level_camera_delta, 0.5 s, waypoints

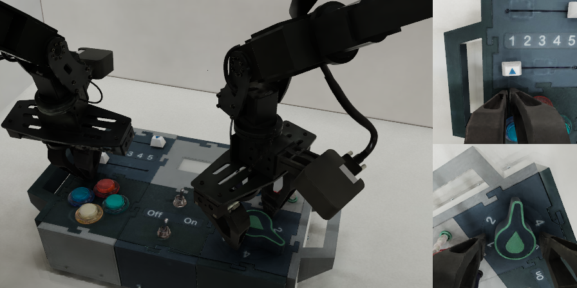R 41 436 417, 0 100 0, -70 0 -71, 58. L -171 446 512, 5 98 20, 97 0 -26, 0. Camera 545, 0 62 79, 100 0 0

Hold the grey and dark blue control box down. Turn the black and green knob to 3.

R501471502502500501509 L501477503501500500500
